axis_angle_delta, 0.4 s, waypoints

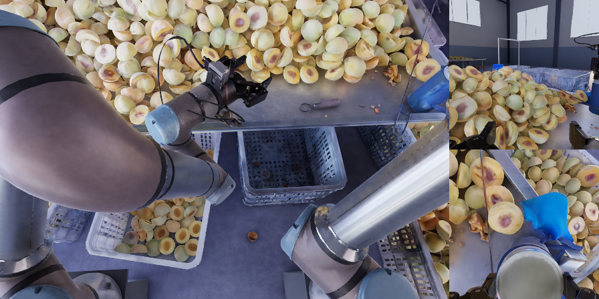R 546 -710 178, 1 5 -100, -59 -81 -5, 78. L 539 -124 207, 63 -76 -18, -77 -64 0, 87. Camera 75 -2 760, 40 -4 -92, -5 -100 3

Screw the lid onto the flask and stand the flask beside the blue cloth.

right position: 0.0 0.1 -0.9; gripper: 3.8
left position: 0.0 0.0 0.0; gripper: 8.8
